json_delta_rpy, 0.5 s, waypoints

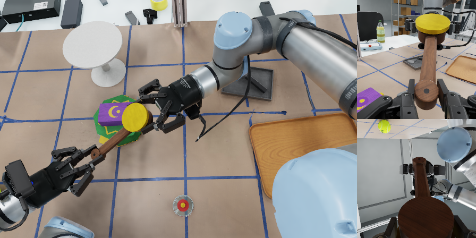R 409 106 293, -51 86 3, -86 -51 3, 70. L 341 219 236, 60 -79 -16, -79 -61 8, 31. Camera 180 -19 796, 41 4 -91, -2 -100 -5

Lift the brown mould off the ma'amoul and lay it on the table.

{"right": {"position": {"x": 13.2, "y": 5.8, "z": -4.9}, "rotation": {"roll": -7.4, "pitch": 13.7, "yaw": -0.9}, "grip": 0.68}, "left": {"position": {"x": -1.6, "y": -0.5, "z": 0.3}, "rotation": {"roll": -8.0, "pitch": 13.2, "yaw": -0.9}, "grip": 0.23}}
